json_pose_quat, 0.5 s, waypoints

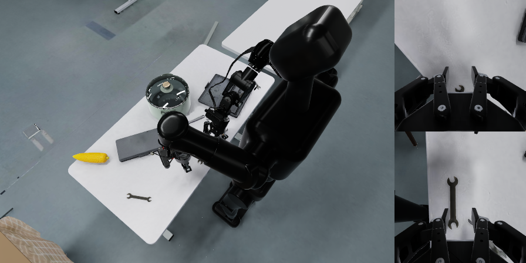R 269 64 70, 2 53 -85, 100 -3 1, 40. L 285 236 80, 8 -5 -100, 90 -42 9, 43. Camera -53 507 1113, 34 -37 -86, -75 -66 -1
{"right": {"position": [0.269, 0.064, 0.070], "rotation": [0.191, -0.689, -0.670, -0.201], "gripper": 0.040}, "left": {"position": [0.285, 0.236, 0.080], "rotation": [0.042, 0.841, 0.539, 0.020], "gripper": 0.043}}

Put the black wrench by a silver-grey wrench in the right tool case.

{"right": {"position": [0.256, 0.105, 0.057], "rotation": [0.194, -0.674, -0.686, -0.193], "gripper": 0.041}, "left": {"position": [0.306, 0.320, 0.092], "rotation": [0.042, 0.898, 0.433, 0.062], "gripper": 0.044}}
